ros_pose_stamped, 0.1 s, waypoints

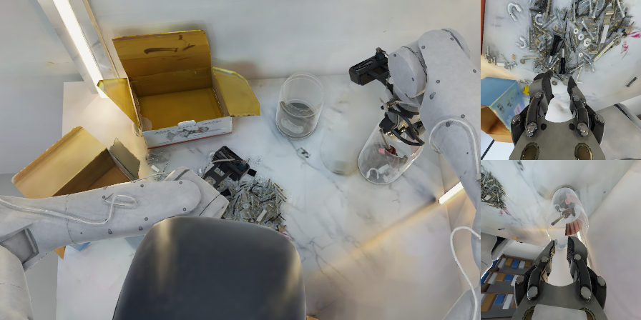R 520 -268 220, -8 -7 -99, 62 -79 0, 23. L 343 69 73, 16 -4 -99, -50 -87 -5, 27. Camera 89 -36 1273, 30 5 -95, 16 -99 0
right_pose: {position: {x: 0.5195, y: -0.2680, z: 0.2201}, orientation: {x: 0.944, y: 0.325, z: -0.047, w: 0.019}}
right_gripper: {position: 0.0228}
left_pose: {position: {x: 0.3433, y: 0.0694, z: 0.0734}, orientation: {x: -0.962, y: 0.259, z: -0.081, w: 0.003}}
left_gripper: {position: 0.0265}

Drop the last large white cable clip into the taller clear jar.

right_pose: {position: {x: 0.5236, y: -0.2755, z: 0.2165}, orientation: {x: 0.943, y: 0.330, z: -0.044, w: 0.016}}
right_gripper: {position: 0.0000}
left_pose: {position: {x: 0.3435, y: 0.0651, z: 0.0602}, orientation: {x: -0.961, y: 0.263, z: -0.083, w: 0.002}}
left_gripper: {position: 0.0260}
